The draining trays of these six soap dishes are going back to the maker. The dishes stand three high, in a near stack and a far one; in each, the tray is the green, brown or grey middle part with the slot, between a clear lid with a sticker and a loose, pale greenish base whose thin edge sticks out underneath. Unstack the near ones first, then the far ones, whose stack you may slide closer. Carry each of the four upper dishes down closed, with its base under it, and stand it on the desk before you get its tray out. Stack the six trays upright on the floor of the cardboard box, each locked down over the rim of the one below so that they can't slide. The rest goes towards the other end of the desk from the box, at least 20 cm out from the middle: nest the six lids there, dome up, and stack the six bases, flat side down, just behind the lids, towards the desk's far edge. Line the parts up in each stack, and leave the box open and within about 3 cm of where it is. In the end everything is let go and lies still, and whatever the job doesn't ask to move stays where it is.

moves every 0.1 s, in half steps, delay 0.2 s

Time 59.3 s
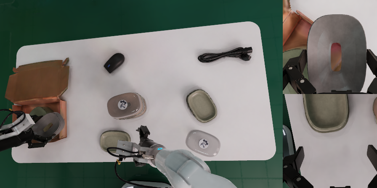C578 R452712228455589505511500599103e538603191 L361700247526593525569500427096e331594171

R394504492500486500500 L419524523501474499490
R418502496500490500500 L459534521501486499490
R460502500 L494526511
R484500498 L504508507
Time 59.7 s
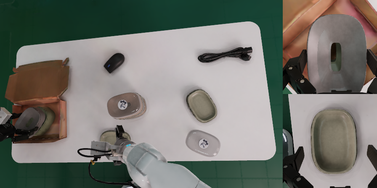C578 R431713227454589501503500600103e523606197 L343704252521593530580501440096e331594171

L506498506
R503502503 L503496506
R504502501 L503496503
R504502501
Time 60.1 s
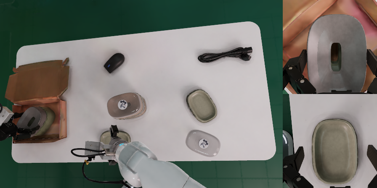C578 R429713227454589501502500600103e520607198 L343705252522593530581500441096e332595172

R504502501
hold
hold
hold
